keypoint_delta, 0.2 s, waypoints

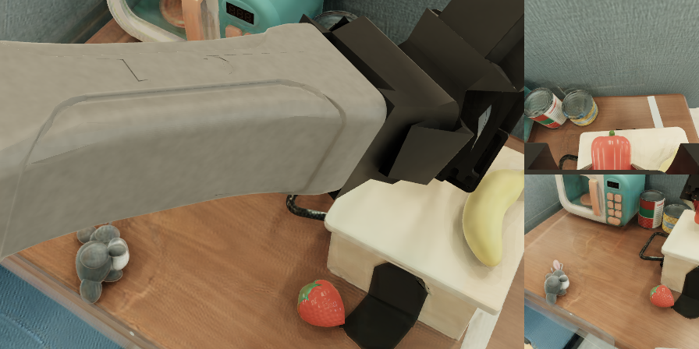R 140 461 347, 36 64 67, 83 11 -55, 37. Camera 597, 0 83 56, 100 0 0

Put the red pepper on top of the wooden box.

R496504500492501505505503497
